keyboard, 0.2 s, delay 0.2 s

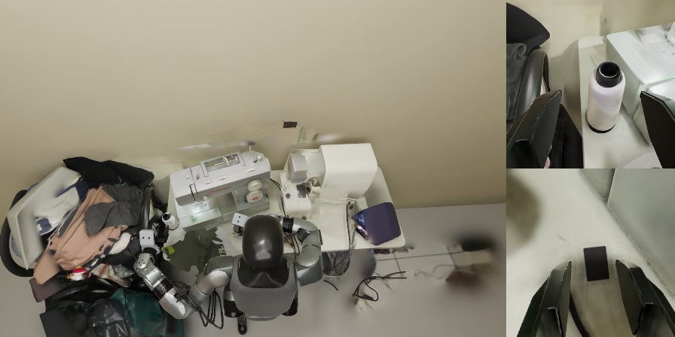R -44 1158 348, -60 79 16, 27 1 96, 34. L -357 1044 314, 6 33 94, 100 -2 -6, 60. Camera 1182, 1 87 49, 100 -2 0

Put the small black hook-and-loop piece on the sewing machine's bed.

R> x20
